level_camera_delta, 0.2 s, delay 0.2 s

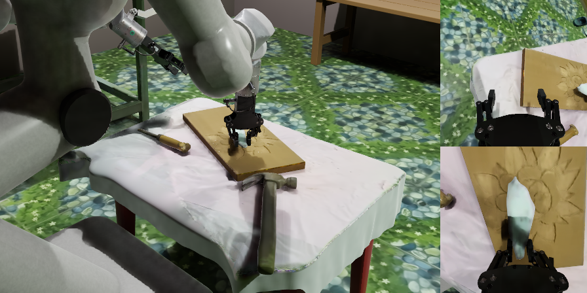R 57 599 1141, -2 99 13, 98 0 20, 23. L -112 531 1429, 72 68 13, 46 -33 -82, 69. Camera 657, 0 48 88, 100 -1 0

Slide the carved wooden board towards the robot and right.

R505504524500511500494 L461479527502499501500
